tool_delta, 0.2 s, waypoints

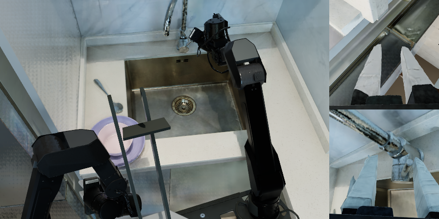R 104 862 936, -43 41 80, 74 67 6, 44. L -252 939 343, -56 64 53, 2 65 -76, 25. Camera 970, 0 83 56, 100 0 0

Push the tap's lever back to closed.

R500483500503500500501 L500501500500500500501
